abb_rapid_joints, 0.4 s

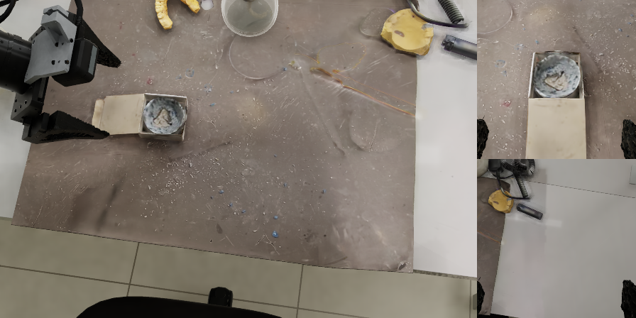R joints -12 77 99 -83 -7 -12, 281 -347 306, 48 2 -88, 3 -100 -1, 94. L joints 0 111 66 -48 51 95, 316 176 55, -5 -78 -62, -100 7 -1, 91. Camera -6 3 715, 35 2 -94, 1 -100 -2
T_ROB_R: MoveAbsJ [-12.5,77.2,98.7,-83.3,-6.8,-12.3], vmax, fine, tool0;
T_ROB_R: g_MoveTo 94.0;
T_ROB_L: MoveAbsJ [-0.2,110.7,66.0,-48.5,51.2,95.3], vmax, fine, tool0;
T_ROB_L: g_MoveTo 91.3;

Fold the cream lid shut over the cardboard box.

T_ROB_L: MoveAbsJ [0.8,115.4,64.1,-44.5,54.4,97.2], vmax, fine, tool0;
T_ROB_L: g_MoveTo 84.0;
